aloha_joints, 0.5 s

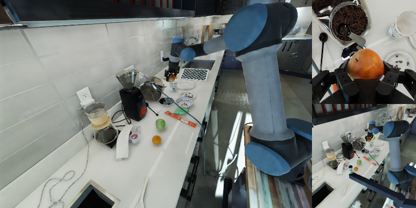R joints -219 -62 81 -123 -86 -15, 657 -343 212, 23 -10 -97, -40 -92 0, 65. Camera 288 525 591, 44 -72 -54, -88 -47 -8
[-3.829, -1.090, 1.421, -2.153, -1.498, -0.266, 0.76]

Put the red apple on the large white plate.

[-4.107, -0.871, 1.152, -2.106, -1.535, -0.138, 0.29]
